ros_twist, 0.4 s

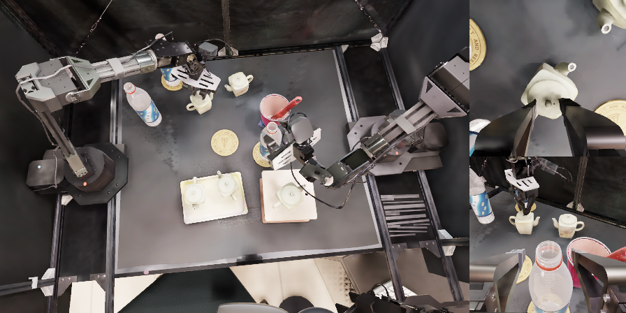R 23 -93 216, 81 46 -37, 50 -87 0, 52. L 222 112 91, 0 1 -100, -51 -86 -1, 24. Camera -273 28 933, 30 -2 -95, -10 -100 -1

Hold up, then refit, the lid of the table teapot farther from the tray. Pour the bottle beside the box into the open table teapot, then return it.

right_twist: {linear: {x: 0.000, y: 0.000, z: 0.000}, angular: {x: 0.00, y: 0.00, z: 0.00}}
right_gripper: {position: 0.053}
left_twist: {linear: {x: 0.004, y: -0.011, z: 0.086}, angular: {x: 0.00, y: 0.00, z: 0.00}}
left_gripper: {position: 0.024}
